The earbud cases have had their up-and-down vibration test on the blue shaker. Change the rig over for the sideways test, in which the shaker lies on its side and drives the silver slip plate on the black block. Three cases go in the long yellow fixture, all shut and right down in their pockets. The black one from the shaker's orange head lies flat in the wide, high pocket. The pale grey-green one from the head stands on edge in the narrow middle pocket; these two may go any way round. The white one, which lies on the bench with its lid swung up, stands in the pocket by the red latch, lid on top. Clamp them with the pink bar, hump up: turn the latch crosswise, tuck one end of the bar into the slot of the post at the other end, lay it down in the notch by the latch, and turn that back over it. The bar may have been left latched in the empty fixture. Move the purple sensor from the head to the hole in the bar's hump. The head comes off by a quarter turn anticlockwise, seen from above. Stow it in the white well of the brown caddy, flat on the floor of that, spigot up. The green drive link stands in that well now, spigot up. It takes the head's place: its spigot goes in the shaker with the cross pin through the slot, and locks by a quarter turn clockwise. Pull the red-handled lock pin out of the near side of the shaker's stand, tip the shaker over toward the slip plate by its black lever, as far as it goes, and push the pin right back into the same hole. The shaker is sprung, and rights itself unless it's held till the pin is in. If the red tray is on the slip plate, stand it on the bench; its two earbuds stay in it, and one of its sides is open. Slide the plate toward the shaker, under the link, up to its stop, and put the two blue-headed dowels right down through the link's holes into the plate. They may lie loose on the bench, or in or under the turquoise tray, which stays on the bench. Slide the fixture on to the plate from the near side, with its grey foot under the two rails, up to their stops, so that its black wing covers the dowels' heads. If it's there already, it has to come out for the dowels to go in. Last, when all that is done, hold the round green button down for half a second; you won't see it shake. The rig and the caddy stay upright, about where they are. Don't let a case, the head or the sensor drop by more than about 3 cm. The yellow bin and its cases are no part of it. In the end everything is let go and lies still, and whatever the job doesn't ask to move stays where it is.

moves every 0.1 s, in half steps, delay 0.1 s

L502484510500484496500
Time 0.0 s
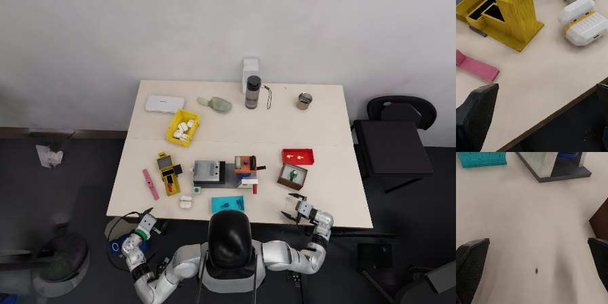C565 R558755306419537546543483589082e571728247 L423753294541552575581517444082e433721222

L505470520500470494500
L513456531502460490500
L516454535502458490500
L520458537503456488500
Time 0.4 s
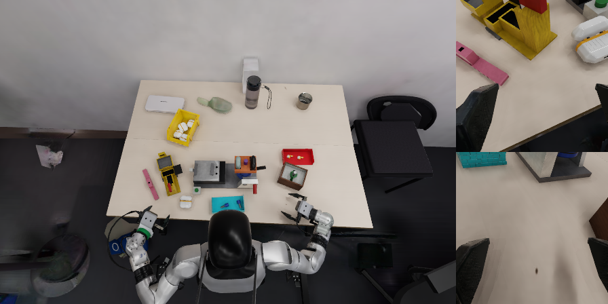C565 R558755306419537546543483589082e571728247 L424747298526550582592514462082e434721221

L522462537501458488500
L526464537500458490481
L528466535498458490481
L528470533496458490475
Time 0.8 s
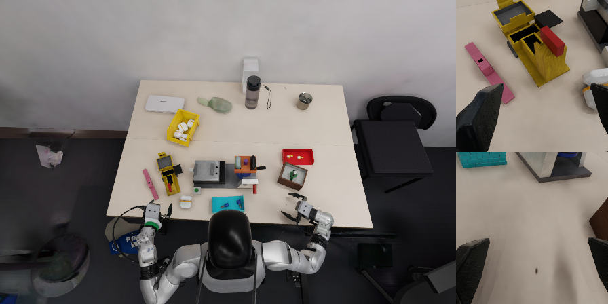C565 R558755306419537546543483589082e571728247 L428739306506547588599509489064e435726227

L529476529494458490484
L527496523492460490476
L525516515488466491483e501520560
L518522505488478495491e488492509
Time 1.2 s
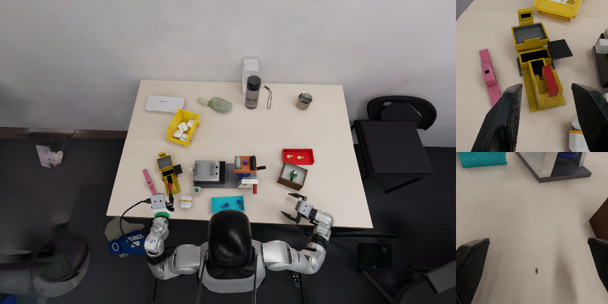C565 R558755306419537546543483589082e571728247 L431734313485546588599504515034e435734241

L514522507492484494494
L514518511500486492495
L510520508500488494500
L506518508500488496500e512510501
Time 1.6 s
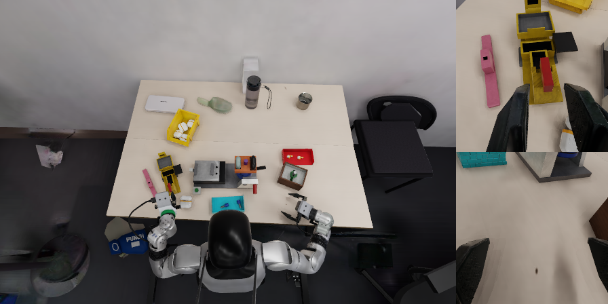C565 R558755306419537546543483589082e571728247 L433738313479550584597500524028e436735242

L504514508502488498500e510508502
L506514508502488498500
L504512506502490500500
L506504506
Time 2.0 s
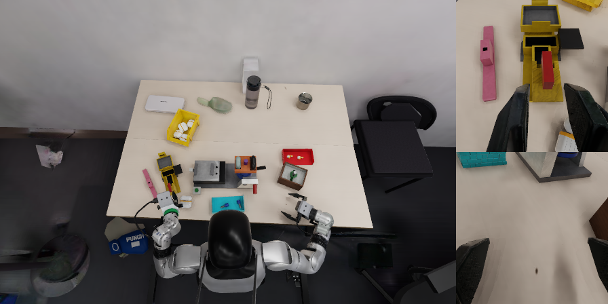C565 R558755306419537546543483589082e571728247 L433741314473550582595499532028e438736243

L504500504
L506496504
L506496502
L506498502
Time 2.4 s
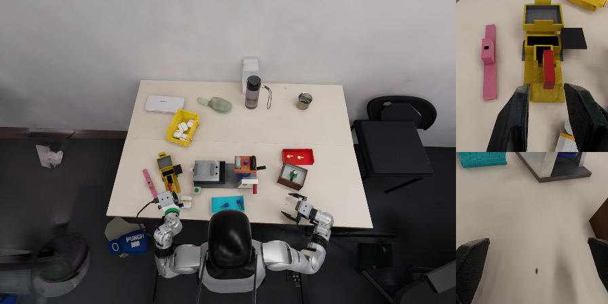C565 R558755306419537546543483589082e571728247 L433741314472550582594500533028e439737243

L506498504
L506498504
hold
hold
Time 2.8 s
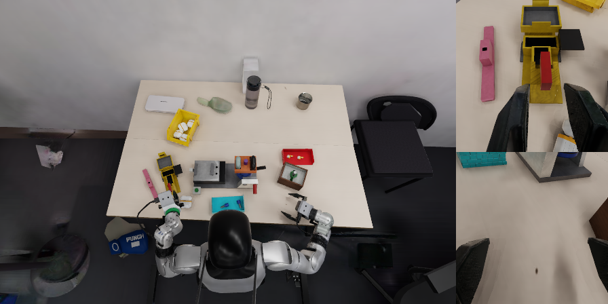C565 R558755306419537546543483589082e571728247 L434741315472549583595499532028e439737243

hold
hold
L496506510
L491512520498498498500
L489516522
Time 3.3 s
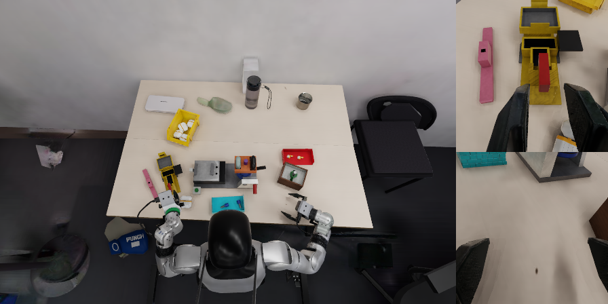C565 R558755306419537546543483589082e571728247 L433741316472549583595499532028e439737244

L489518518
L491516516
L491512516
L493510514
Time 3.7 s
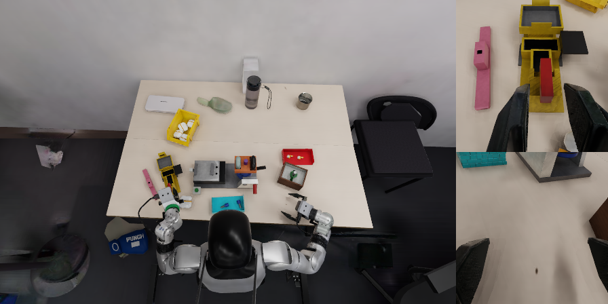C565 R558755306419537546543483589082e571728247 L432744319472550582594499533028e439738246

L494508510
L494506510
L494506510
L494506508
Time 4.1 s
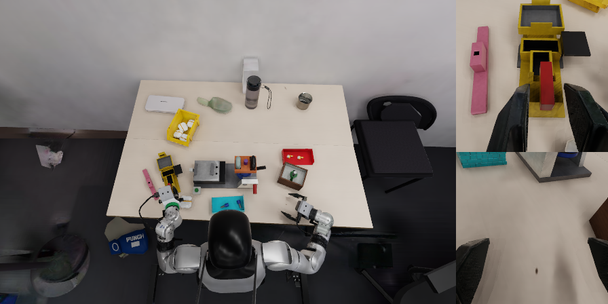C565 R558755306419537546543483589082e571728247 L432745321472550582594498533028e439738247

L496504504
L496500502500498502479
L496500502500498502479
L496500502500498502490e492494498
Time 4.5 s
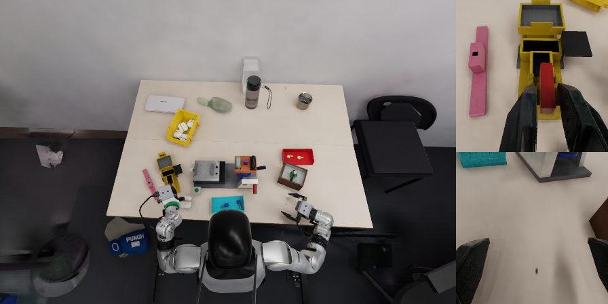C565 R558755306419537546543483589082e571728247 L432745322472550582594499533010e439738247

L498500500e492494496
hold
hold
hold
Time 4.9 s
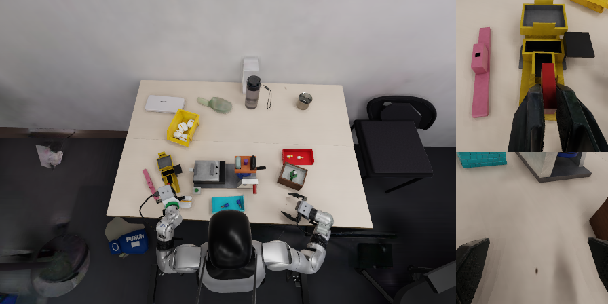C565 R558755306419537546543483589082e571728247 L431746322471550582594500534010e438737247

hold
hold
hold
L502500500500516500500
